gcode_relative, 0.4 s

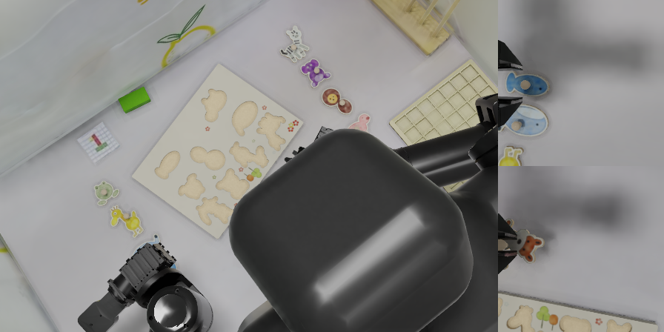R 179 -120 63, 1 0 -100, 90 43 1, 11. L 201 214 56, 0 1 -100, 99 15 0, 27. Camera 115 66 1236, 13 -9 -99, -59 -81 0

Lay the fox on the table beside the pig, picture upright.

T1 G91 G1 X-10.1 Y-29.4 Z-1.1 A-0.1 B-0.1 C-16.9 S0.0
T2 G91 G1 X0.0 Y0.0 Z0.0 A0.0 B0.0 C0.0 S28.3
